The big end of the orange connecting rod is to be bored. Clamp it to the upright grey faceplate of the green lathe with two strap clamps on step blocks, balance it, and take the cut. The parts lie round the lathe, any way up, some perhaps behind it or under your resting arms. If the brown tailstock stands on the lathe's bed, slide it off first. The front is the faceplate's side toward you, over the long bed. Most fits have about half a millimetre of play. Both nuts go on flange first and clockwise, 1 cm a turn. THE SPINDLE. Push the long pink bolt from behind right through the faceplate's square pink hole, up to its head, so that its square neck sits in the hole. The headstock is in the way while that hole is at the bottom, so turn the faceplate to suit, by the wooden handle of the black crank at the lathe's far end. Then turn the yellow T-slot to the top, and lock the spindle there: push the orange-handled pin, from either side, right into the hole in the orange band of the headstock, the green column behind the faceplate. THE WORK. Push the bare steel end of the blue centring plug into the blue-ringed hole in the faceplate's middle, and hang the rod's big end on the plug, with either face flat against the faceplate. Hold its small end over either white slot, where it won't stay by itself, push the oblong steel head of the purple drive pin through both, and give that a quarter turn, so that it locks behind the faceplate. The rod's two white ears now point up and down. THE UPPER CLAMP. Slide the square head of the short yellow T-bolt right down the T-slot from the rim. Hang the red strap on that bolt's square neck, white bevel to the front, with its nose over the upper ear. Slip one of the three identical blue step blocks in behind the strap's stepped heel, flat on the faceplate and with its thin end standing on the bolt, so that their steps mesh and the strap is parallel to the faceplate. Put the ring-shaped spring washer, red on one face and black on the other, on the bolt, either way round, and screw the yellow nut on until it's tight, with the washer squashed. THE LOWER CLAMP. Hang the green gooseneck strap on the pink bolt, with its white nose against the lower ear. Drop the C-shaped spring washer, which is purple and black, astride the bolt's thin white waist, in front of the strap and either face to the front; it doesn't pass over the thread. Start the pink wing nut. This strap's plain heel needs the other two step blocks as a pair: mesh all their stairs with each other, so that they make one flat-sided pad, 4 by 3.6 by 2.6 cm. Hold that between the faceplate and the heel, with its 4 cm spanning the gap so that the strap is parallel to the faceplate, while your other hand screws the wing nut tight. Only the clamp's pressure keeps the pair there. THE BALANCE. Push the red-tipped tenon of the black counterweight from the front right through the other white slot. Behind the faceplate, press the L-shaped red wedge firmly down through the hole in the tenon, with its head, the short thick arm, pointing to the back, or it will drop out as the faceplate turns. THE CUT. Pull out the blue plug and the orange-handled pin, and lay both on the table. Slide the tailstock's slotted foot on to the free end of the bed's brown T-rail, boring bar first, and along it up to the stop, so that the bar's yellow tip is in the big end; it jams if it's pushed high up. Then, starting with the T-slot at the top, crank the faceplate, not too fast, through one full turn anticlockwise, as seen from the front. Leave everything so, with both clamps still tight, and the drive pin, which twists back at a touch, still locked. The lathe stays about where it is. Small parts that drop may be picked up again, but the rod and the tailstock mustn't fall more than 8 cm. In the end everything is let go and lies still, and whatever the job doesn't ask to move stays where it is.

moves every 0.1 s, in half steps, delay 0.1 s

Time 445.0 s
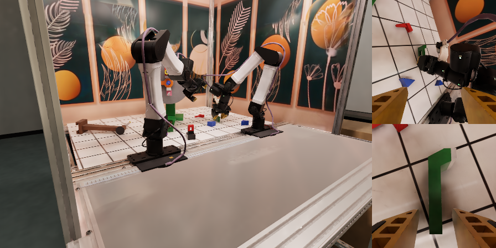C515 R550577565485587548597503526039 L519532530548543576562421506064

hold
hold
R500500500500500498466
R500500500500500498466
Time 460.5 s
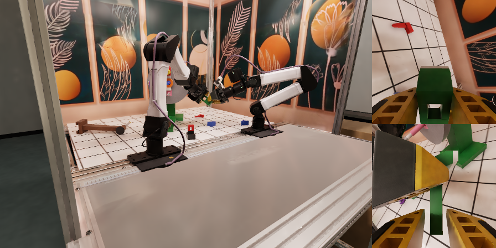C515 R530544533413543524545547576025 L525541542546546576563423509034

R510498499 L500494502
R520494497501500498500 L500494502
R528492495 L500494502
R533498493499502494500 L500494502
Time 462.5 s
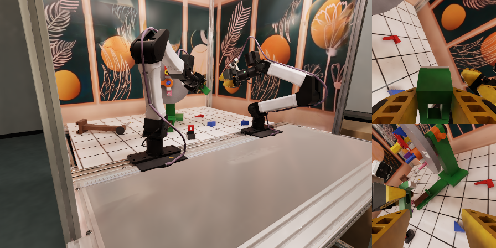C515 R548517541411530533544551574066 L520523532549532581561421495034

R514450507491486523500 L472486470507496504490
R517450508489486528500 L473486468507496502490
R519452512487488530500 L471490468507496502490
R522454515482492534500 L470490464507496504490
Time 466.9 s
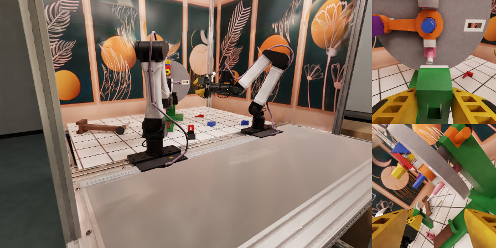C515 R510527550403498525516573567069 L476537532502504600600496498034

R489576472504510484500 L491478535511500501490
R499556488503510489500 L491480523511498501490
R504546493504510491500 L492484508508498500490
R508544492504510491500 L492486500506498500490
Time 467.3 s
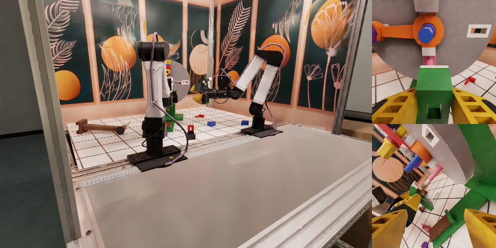C515 R506535545403503524519571568069 L476536538502502600600497498034

R506550484501508489500 L493484498508498500490
R506554484501506487500 L493484498508498500490
R508550490501508487500 L493484498508498500490
R508548492501506487500 L493488498
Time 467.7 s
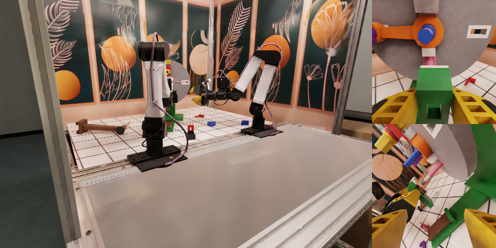C515 R505538543403504525521569569069 L476535538502501600600497498034

R510546491501506487500 L493492498
R510548491501506487500 L495498497
R510548491501506487500
R511544493499506488500 L500504498
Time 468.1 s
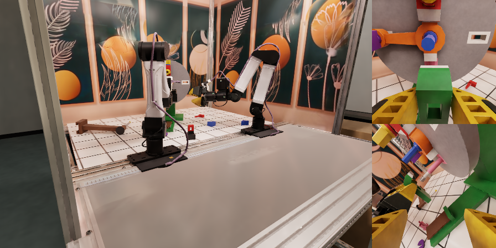C515 R504540541403506525522568570069 L475533538502498600600497498034

R514540498499506490500 L500504498
R515536500499506490500 L500506498
R515536500499506490500 L500506498
R514538498499506490500 L500506498
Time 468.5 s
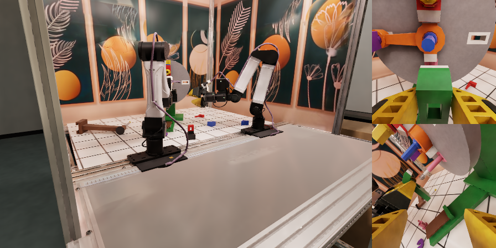C515 R504540541403506525522567570069 L475533538502498600600497498034

R514538498498506490500 L500506498
R510532499498504490500 L500506498
R506516500 L500506498
R502506501 L500506498
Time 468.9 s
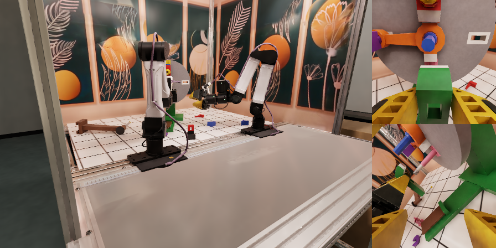C515 R506544540404509527526567570069 L475533538502498600600497498034

R502506500 L500506498
R501506498 L500504498
R501504498
hold
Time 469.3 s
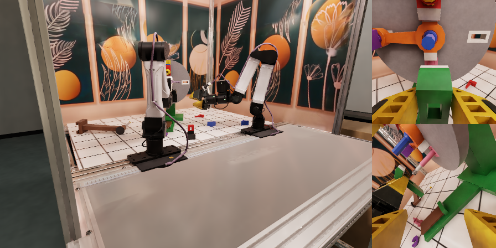C515 R506544541404510528527567569069 L475534538502498600600497498034

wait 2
L495498503499498502490
L491496506497496505490
L488496511
L489494513499500502490
L492492518
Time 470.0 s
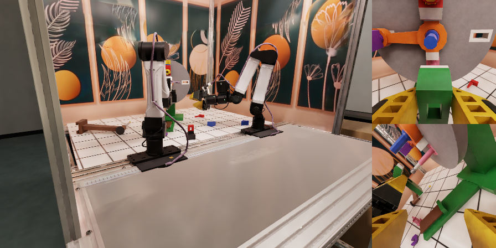C515 R506545540404511527528567569069 L474534538501499600600499499034

L497492521
L506492523
L508498525
L507500521
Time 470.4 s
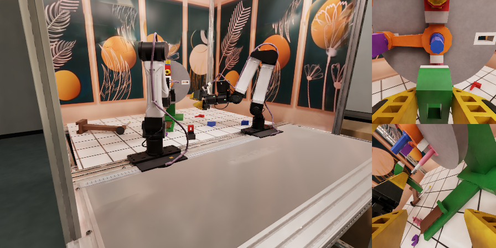C515 R506545540404511527527567569069 L472533539500498600600499500034

L506500517
L506498515
L505498513
L505498513
L505498513
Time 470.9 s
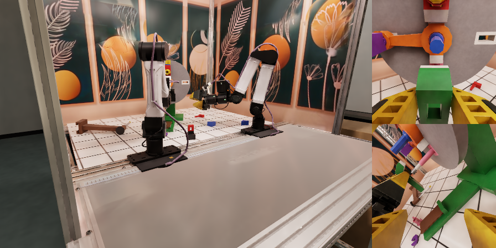C515 R506545540404511527527567569069 L473533540500498600600499500034

L505500511
L504504507
L503508503
L500506502
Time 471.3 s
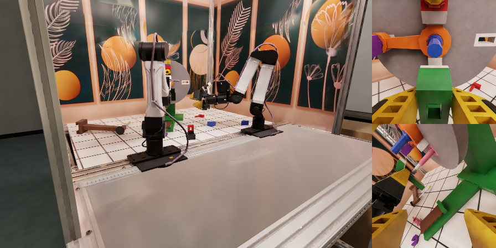C515 R506545540404511527527567569069 L473532541501499600600499499034

hold
L500496500
L500494500
L500496500
L500496500
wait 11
L502496500
L502496501
L501496504
L501496506
L500498508
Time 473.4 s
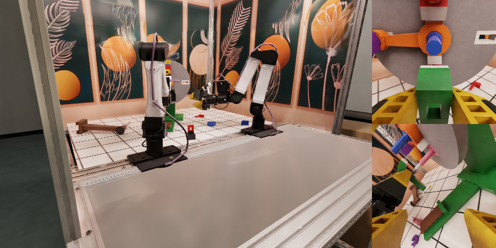C515 R506545540404511527527567569069 L473533541501499600600499499034

L501502510
L501504512
L502504514
L501504518
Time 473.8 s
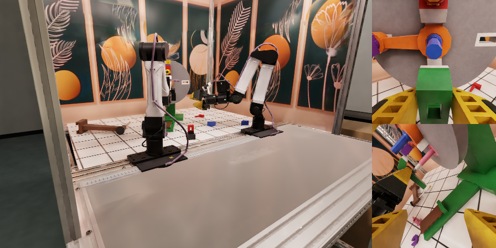C515 R506545540404511527527567569069 L473532542501499600600499499034

L500500500
hold
L500500498
L499500496
L499500494
L500500492
L499500490
L500500492
L500502492
L502502491
L502502491500502500490
L504502491
L504502491
L504502491
L504502491
L504502491
L504502491
L504502491
L504502491
L504502491
L504502491
L506502490498504500490
L508504492
L510504491498506500490
L508504492498506500490
L508504492
L506504490
L504504491
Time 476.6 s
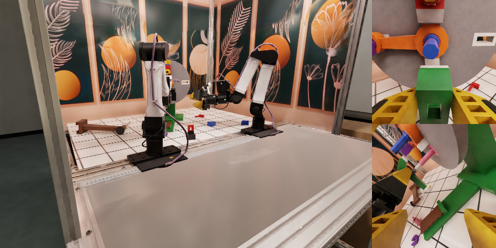C515 R506545540404511527527567569069 L474532542503499600600499497034

L502504491
L502504491
L500500494
L501496496
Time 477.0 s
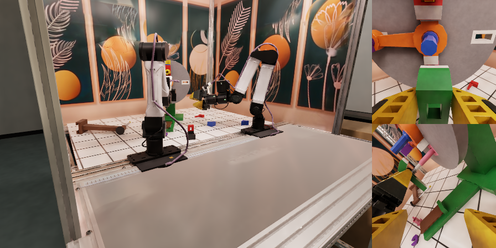C515 R506545540404511527527567569069 L475533542504499600600499496034

hold
hold
L500508500
L500508500
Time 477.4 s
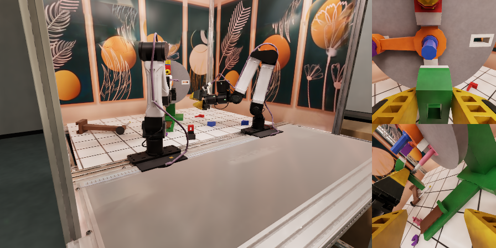C515 R506545540404511527527567569069 L475532541504498600600499496034

L500506500
hold
hold
hold
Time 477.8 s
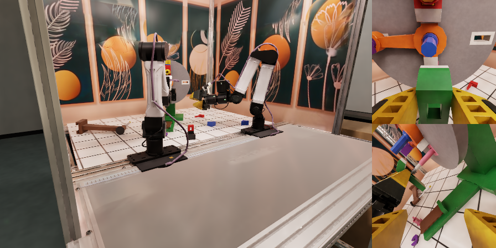C515 R506545540404511527527567569069 L475533541504499600600499496034

hold
L496502501500498500490
L494502500500496500490
L494502500
L494502501
L496500501
L496500501
L496500501
L496500501
L496500501
L496500501
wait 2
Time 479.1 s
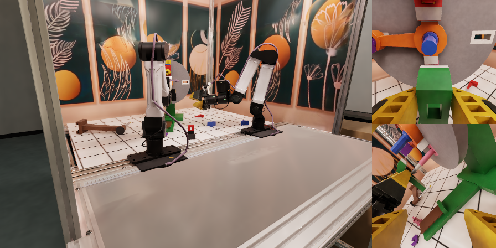C515 R506545540404511527527567569069 L474533541504500600600499496034

hold
hold
L496500501500498500490
L494500501500496500490
L494500501
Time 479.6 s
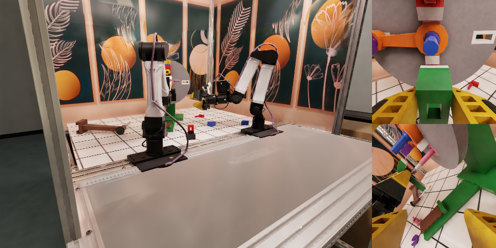C515 R506545540404511527527567569069 L474533541503500600600499497034

L496500501
hold
hold
hold
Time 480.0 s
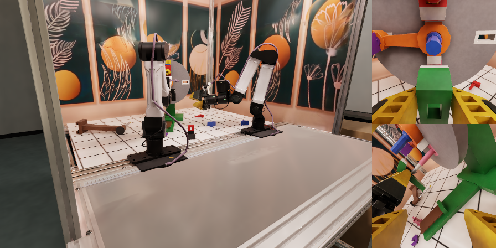C515 R506545540404511527527567569069 L473533541501500600600499499034

L502498501
L502498501502502500490
L503498503
L503498503
L504498507
L504496509
L503494512
L504490515
L503486520
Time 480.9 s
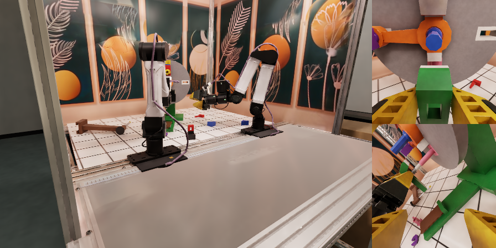C515 R506545540404511527527567569069 L473535541501501600600499499034

L504482524
L505480526506502499490
L500500500500500500490
hold
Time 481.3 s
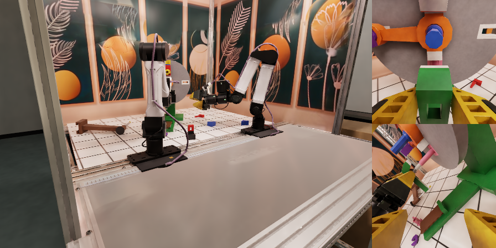C515 R506545540404511527527567569069 L473535542501502600600499499034

L500500498
hold
L502494491504500499490
L504488484505500497490
L505486478505500497490
L502482477505500497490
L502470475510500498490
L504466474510500498490
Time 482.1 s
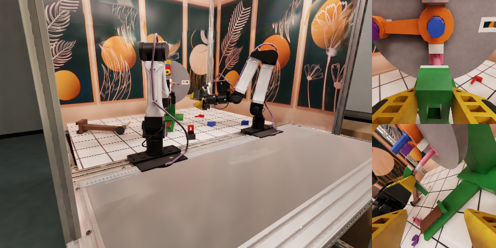C515 R506545540404511527527567569069 L473537540500504600600499500034

L504466474510500498490
L505468478510502498490
L506472484508502498490
L508476490505502497490
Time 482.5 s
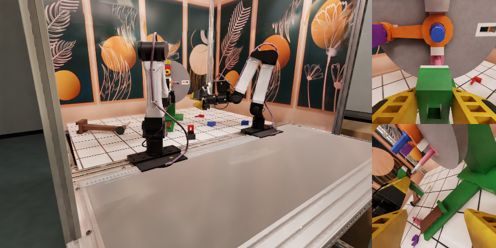C515 R506545540404511527527567569069 L472536537499502600600499501034

L506478492505502497490
L506480492505502497490
L507484494
L507486494
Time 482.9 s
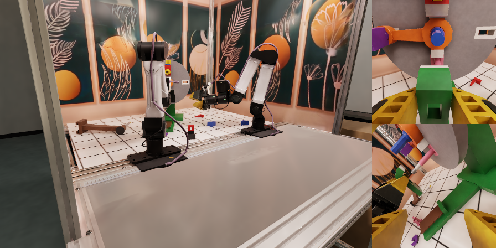C515 R506545540404511527527567569069 L472534537499500600600499501034

L505492497
L503498497
hold
hold
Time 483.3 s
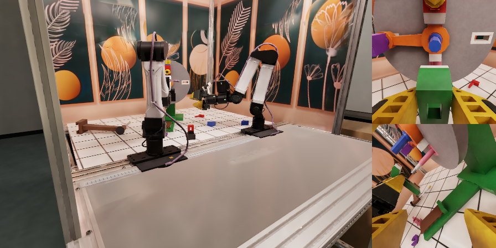C515 R506545540404511527527567569069 L473532536500499600600499500034

hold
hold
L500502508
L500502515
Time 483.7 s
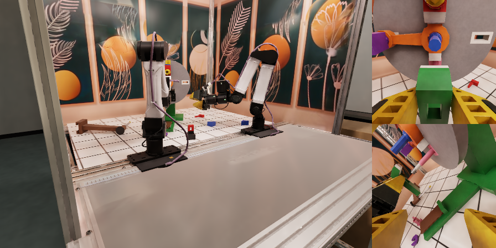C515 R506545540404511527527567569069 L473533536500499600600498500034

L499502521
L498502525
L498502532
L497502536
L497504530
L498504523
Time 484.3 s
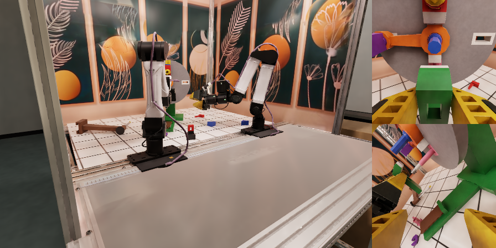C515 R506545540404511527527567569069 L473532538500499600600498500034

L497506519
L496506517
L496506517
L496506517
L498504515
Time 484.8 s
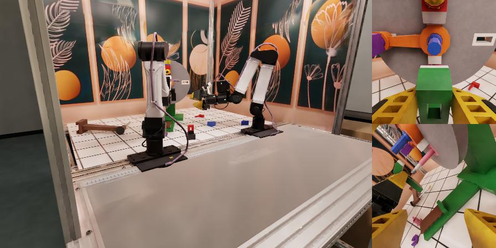C515 R506545540404511527527567569069 L473532539500499600600498500034

L500502508
hold
hold
hold
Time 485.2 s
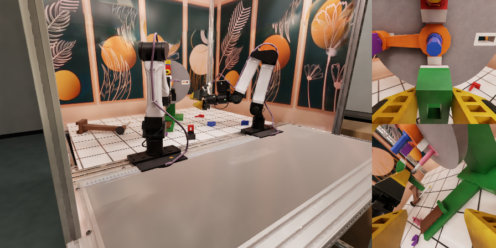C515 R506545540404511527527567569069 L473533541500499600600498500034

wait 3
L499502504
L500502506
L500500508
L500500508
L500500508
L500502508
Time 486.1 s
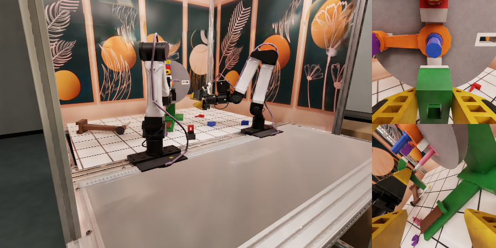C515 R506545540404511527527567569069 L474533542500499600600498500034

L498502509
L499502513
L500500500
hold
L500500498
L499500496
L499500494
L500500492
L499500490
L499500488
L498500486
L500500485
L500500485
L500500485
L502500483
L502500483
L504500483
L505498488
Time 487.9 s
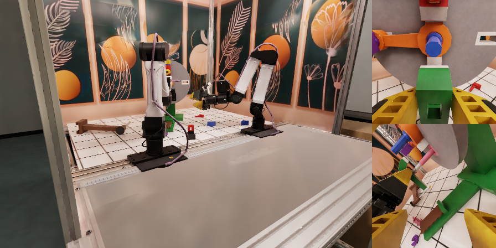C515 R506545540404511527527567569069 L474533542500499600600498500034

L505496497
L503498503
L503498505
L504498509
L505498511
L504498515
L504498517
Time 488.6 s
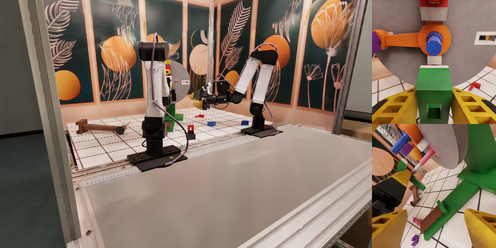C515 R506545540404511527527567569069 L473533541500499600600498500034

L504500517
L504506517
L504510517
L505510519
